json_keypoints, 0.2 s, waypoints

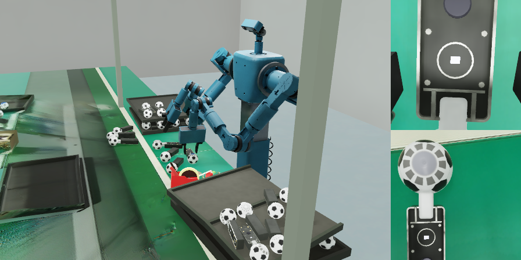R 453 -261 132, 45 -20 -87, -17 -98 13, 72. L 360 -58 46, 0 -24 -97, -100 8 -2, 59. Camera 981 1742 866, -32 -88 -34, -94 34 0
{"right": {"points": [398.9, -236.9, 236.7, 460.5, -215.7, 125.9, 444.6, -305.3, 138.0]}, "left": {"points": [360.3, -29.3, 162.5, 321.2, -54.5, 45.2, 399.5, -61.0, 46.8]}}

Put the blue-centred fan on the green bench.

{"right": {"points": [398.9, -236.8, 236.7, 460.5, -215.5, 126.0, 444.6, -305.2, 138.0]}, "left": {"points": [361.5, -28.4, 201.0, 321.7, -54.0, 83.7, 401.4, -60.0, 85.2]}}
